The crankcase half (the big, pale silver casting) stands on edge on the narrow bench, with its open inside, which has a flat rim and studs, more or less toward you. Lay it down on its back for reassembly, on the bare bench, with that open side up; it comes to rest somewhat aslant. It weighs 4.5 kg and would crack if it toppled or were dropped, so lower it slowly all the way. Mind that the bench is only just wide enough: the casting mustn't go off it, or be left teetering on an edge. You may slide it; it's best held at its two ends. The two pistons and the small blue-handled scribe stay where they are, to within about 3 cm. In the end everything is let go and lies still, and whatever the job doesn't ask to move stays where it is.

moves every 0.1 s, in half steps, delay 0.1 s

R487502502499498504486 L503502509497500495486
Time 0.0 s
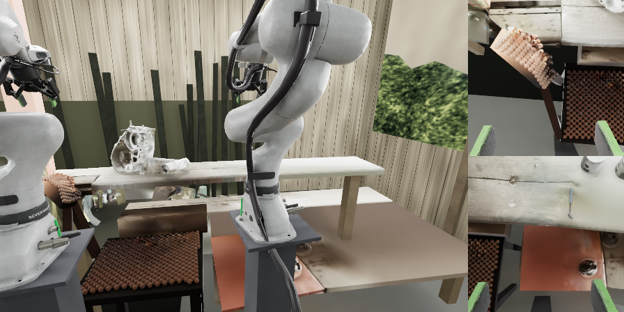C515 R516513528487587547596500526091e541470379 L320515473486588545597503524091e375471335

R473502506497494510486 L504504520497502491486
R442506511494490519488 L509510545491504481488
R417506518491484529500 L515512567488506471500
R420502521494486527500 L515510574488506471500
R416498528493484529500 L515514586489508469500
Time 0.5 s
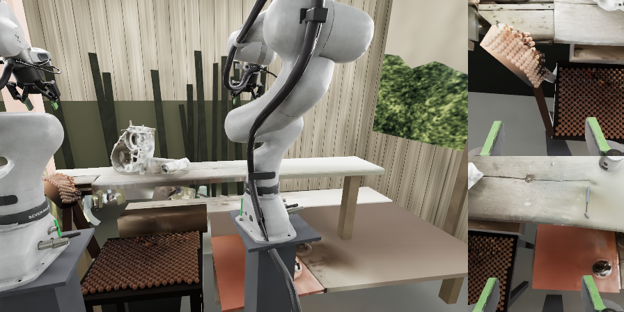C515 R507515528476587542594511531076e545468383 L322518478495591542597495523076e371465340

R412494533492484531500 L514518597489508467500
R423492530493486529500 L510514589491506470500
R420492534493488529500 L508518595493506470500
R416492534492488531500 L508520601495506469500
R421492532495490530500 L508520595496506472500
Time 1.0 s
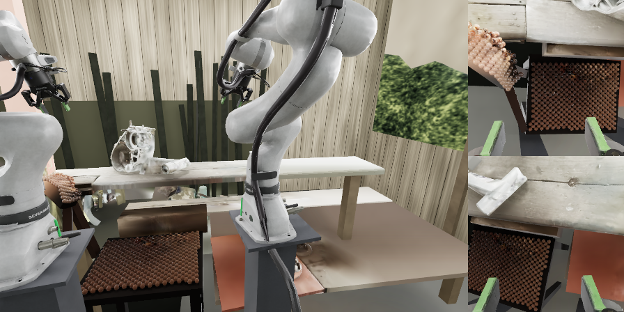C515 R492516530458584535588529536076e552463393 L325522491513592537595478522076e360453356

R418494533492490531500 L507524599499506470500
R415494536492492531500 L506528602501506469500
R422492536493492529500 L506526596503506471500
R418494539492494531500 L502530599503504471500
R414498540492496531500 L502534601503502471500
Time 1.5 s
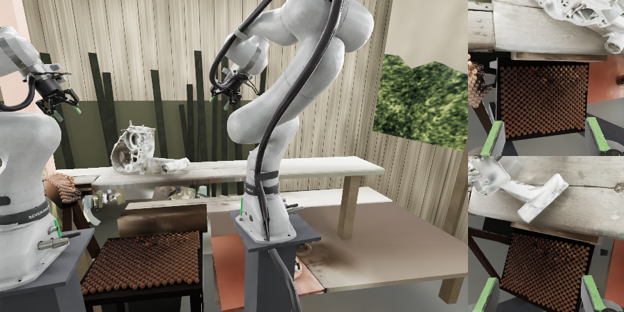C515 R477516534441576527579548538076e557457405 L327529505532588535589460520076e351446374

R420498540493498529500 L501530597504502474500
R417504543491500529500 L499534598505502472500
R416508547490502531500 L500536601507502471500
R423508545491504529500 L500534592506502473500
R422518549492506527500 L500536588506502473500
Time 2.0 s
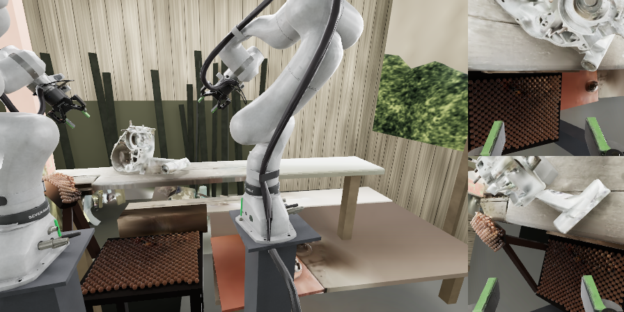C515 R461518538427565522568565533076e559453420 L328536520547579539580443519076e347444394

R421522551490510526500 L500536588506502473500
R424524549490510524500 L498532585508500473500
R426534550489512522500 L496534587508500473500
R428542551490516520500 L496536587511498472500
R432544550491516516500 L493534582510498474500
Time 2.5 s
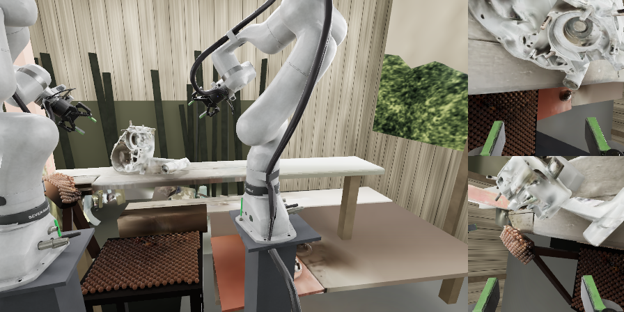C515 R447525544418554521558579522076e556450438 L329544533559568544568429518076e347447413

R435554547489518513500 L489536581510498474500
R437560547488520511500 L486536579513496473500
R444560545489522507500 L482534576512496474500
R449568543491522503500 L481536576512494474500
R451574541491522501500 L481536576515492473500
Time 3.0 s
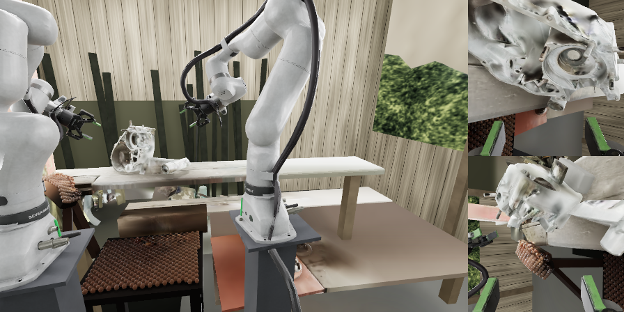C515 R436536548416548525551586507076e544447451 L328552545567555550555418517076e345454430

R455574538492522500500 L484534572514492475500
R456578532492522498500 L480536569514492475500
R459582529492520498500 L478534569517490474500
R461580525493520496500 L479532567516490476500
R466586521494520494500 L473532565516490476500
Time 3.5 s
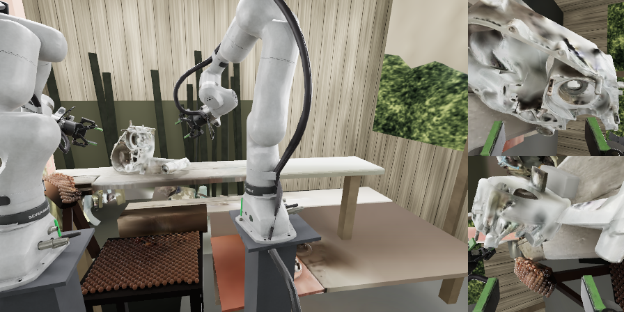C515 R429552549420550532551586492076e523446454 L325560556570541559540410515076e342463442

R467588517494520494500 L471534564516488476500
R469584511494518494500 L470530562516488476500
R473588506494518492500 L469532559518486476500
R475590500492518491500 L467534559518486476500
R476586497492518491500 L466532554517486478500
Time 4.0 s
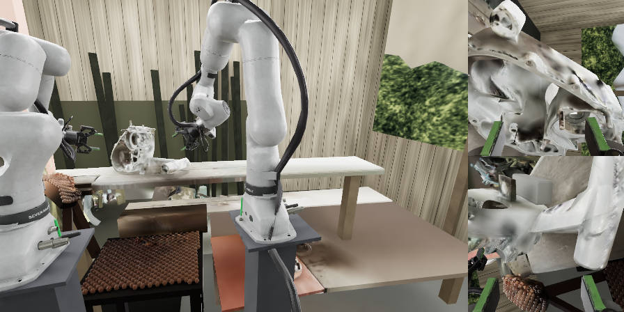C515 R425568548426556538552583480076e502449454 L320568564568526569526404512076e336472451

R478580495492516491500 L466528548517486480500
R481568494494514492500 L468522542514488483500
R484554497494512494500 L472516537513490485500
R486542498495512496500 L477510533512492487500
R487532500495510496500 L481504528512492489500
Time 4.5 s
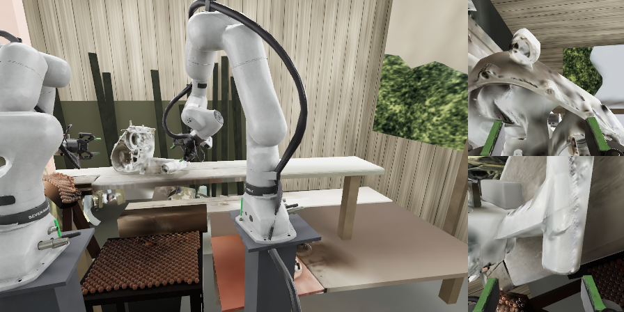C515 R423582546433562541555579473076e489454452 L315574570564517575515402509076e332480456

R489526501496510499500 L484502524511494491500
R489516501496508499500 L488498519510496495500
R491512501498508499500 L488496519510496495500
R490512499496506499500 L488496519510496495500
R490514499496508499500 L488496517510496495500
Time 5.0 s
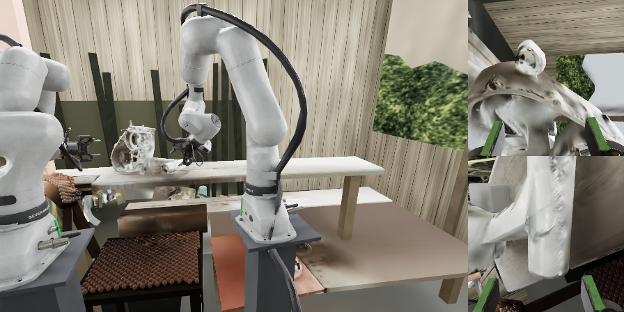C515 R423586545435563542556577470076e484456452 L314576572561513578512401508076e330483457

R490514497497508497500 L486498517510496495500
R492512500497508497500 L489498515508496494500
R494508500499506497500 L489494513508498496500
R495504503 L492492512508498496500
R494500505 L494488513508500496500
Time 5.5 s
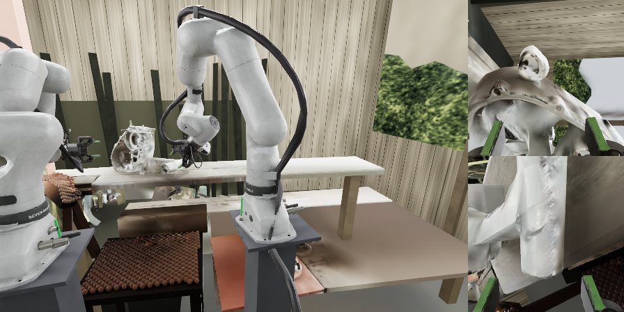C515 R423588544436564542556577468076e482457451 L313578573560512579510401507076e329485458

R494498505 L495488511508500496500
R494496505 L495490511507500498500
R495496503 L495492509507500498500
R495496503 L496496505
R497498501
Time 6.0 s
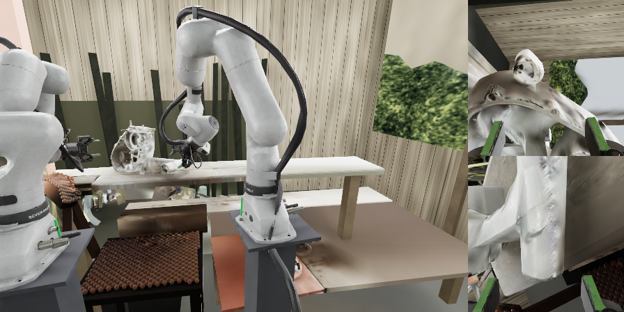C515 R422588544437564543555577468076e482457451 L312576574560508579509400504076e328486458

hold
hold
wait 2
R492514506
R484526512
R473538519
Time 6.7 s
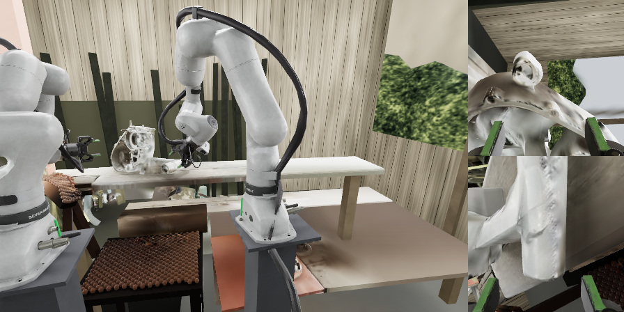C515 R421589545437565544555576467076e480459451 L312576574560508579509400503076e328486458

R466550527
R463552532
R464550535
R469542532
R474532530
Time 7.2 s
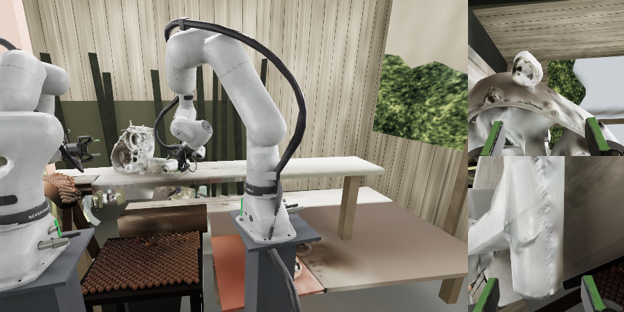C515 R416597547439566544557575466076e472465452 L312576574560508579509400503076e328486458

R476524528
R480518525
R481514521500500506500
R484510518500500506500
R484510516500498506500
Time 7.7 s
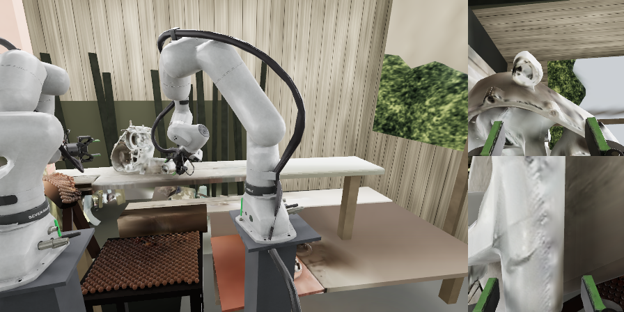C515 R412601550439566544557575466076e467470453 L312576574560508579509400503076e328486458

R486510517500498506500
R486510517500498506500
R489506515500498506500e489514507
R492504512500498506500e492510506
R495500511501498504500
